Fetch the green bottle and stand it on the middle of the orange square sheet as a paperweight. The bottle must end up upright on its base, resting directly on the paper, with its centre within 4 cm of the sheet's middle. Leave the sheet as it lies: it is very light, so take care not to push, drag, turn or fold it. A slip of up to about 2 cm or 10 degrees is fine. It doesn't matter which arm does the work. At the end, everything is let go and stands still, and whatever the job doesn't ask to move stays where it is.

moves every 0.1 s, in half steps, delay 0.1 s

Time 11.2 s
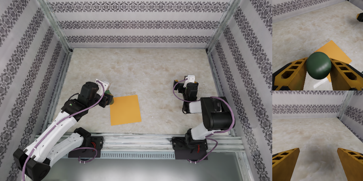C561 R583716382512537592599499488093 L466692344539569560583501445045

L607466490517538486490
L592468495517530486490
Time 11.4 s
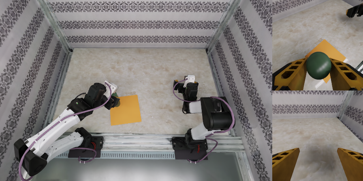C561 R583716382512537592599499488093 L475693341546569556577501436045

L567474500515520486490
L551486502513516488490
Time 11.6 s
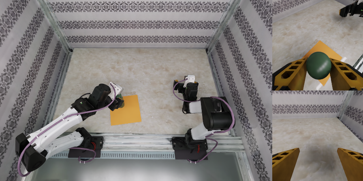C561 R583716382512537592599499488093 L480693340550568554573501432045

L530504505511510491490
L520516504509506492490
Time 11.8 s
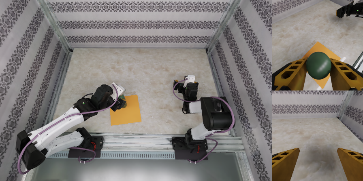C561 R583716382512537592599499488093 L481695340551568553572501431045

L516520503508506494490
L514518502505506494490
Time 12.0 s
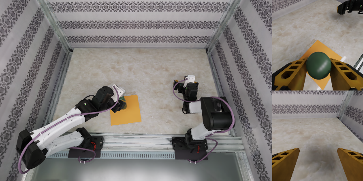C561 R583716382512537592599499488093 L480700339550569552572501430045

L511514499504506495490
L510512498503506497490
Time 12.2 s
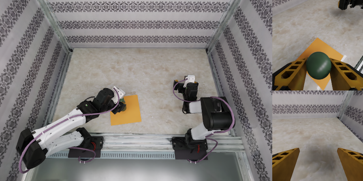C561 R583716382512537592599499488093 L480704339549571551572501430045

L507512495501506498490
L505514494500506500490
